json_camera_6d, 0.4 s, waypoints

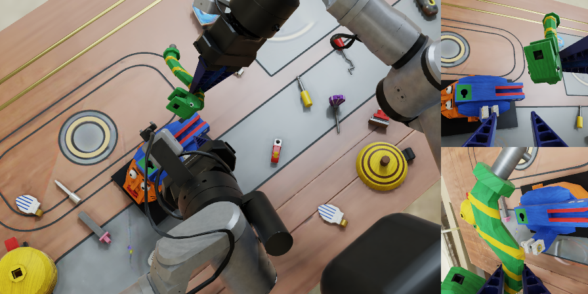R -41 -99 1053, -60 57 56, 65 -5 76, 18. L -53 0 981, -27 -48 83, 76 -64 -12, 35. Camera 1201, 0 -34 -94
{"right": {"position": [-0.041, -0.099, 1.053], "rotation": [-0.465, -0.817, 0.341, 0.650, -0.053, 0.758], "gripper": 0.018}, "left": {"position": [-0.053, 0.000, 0.981], "rotation": [-0.593, -0.600, -0.536, 0.758, -0.640, -0.123], "gripper": 0.035}}

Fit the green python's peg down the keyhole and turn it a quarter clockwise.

{"right": {"position": [-0.056, -0.064, 1.039], "rotation": [-0.451, -0.748, 0.487, 0.549, 0.197, 0.812], "gripper": 0.000}, "left": {"position": [-0.053, 0.000, 0.981], "rotation": [-0.593, -0.600, -0.537, 0.759, -0.639, -0.123], "gripper": 0.035}}
